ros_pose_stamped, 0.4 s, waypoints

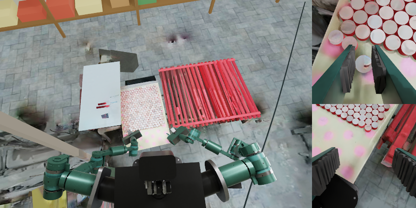R 351 -128 137, 47 32 -83, 60 -80 3, 66. L 384 212 31, 47 21 -86, 44 -90 3, 20. Camera -49 -5 1576, 41 -1 -91, -6 -100 -2
right_pose: {position: {x: 0.3510, y: -0.1277, z: 0.1366}, orientation: {x: -0.905, y: -0.306, z: -0.284, w: 0.080}}
right_gripper: {position: 0.0658}
left_pose: {position: {x: 0.3838, y: 0.2116, z: 0.0306}, orientation: {x: -0.938, y: -0.221, z: -0.263, w: 0.048}}
left_gripper: {position: 0.0201}

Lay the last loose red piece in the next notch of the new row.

right_pose: {position: {x: 0.3524, y: -0.1293, z: 0.1356}, orientation: {x: -0.905, y: -0.305, z: -0.285, w: 0.078}}
right_gripper: {position: 0.0675}
left_pose: {position: {x: 0.3846, y: 0.2105, z: 0.0230}, orientation: {x: -0.938, y: -0.219, z: -0.264, w: 0.047}}
left_gripper: {position: 0.0197}
